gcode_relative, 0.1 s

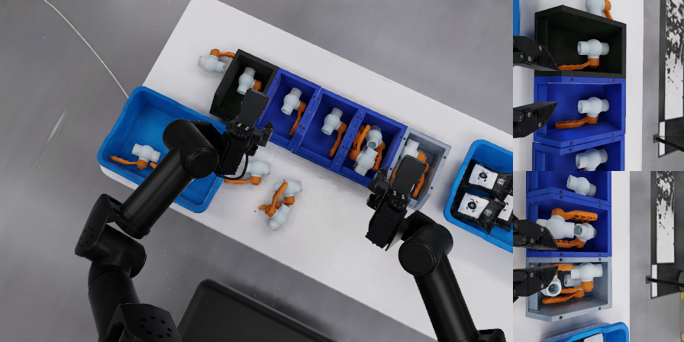R 564 -62 138, 59 1 -81, 2 -100 0, 27. L 551 290 106, 56 1 -83, 1 -100 0, 47. Camera 210 125 1410, 17 8 -98, 45 -89 0

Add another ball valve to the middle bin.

T1 G91 G1 X3.3 Y-14.2 Z0.2 A0.0 B0.0 C0.0 S26.4
T2 G91 G1 X-12.5 Y-8.4 Z-1.2 A-0.1 B0.3 C-0.2 S48.6
